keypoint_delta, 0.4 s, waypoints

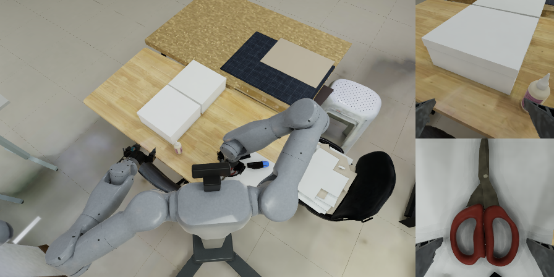R 95 1150 441, 1 100 0, -81 1 59, 79. L -315 1089 520, 17 58 80, 98 -1 -21, 83. Camera 1267, -1 89 47, 100 2 0

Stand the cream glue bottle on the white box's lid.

R500493500504500498497500503
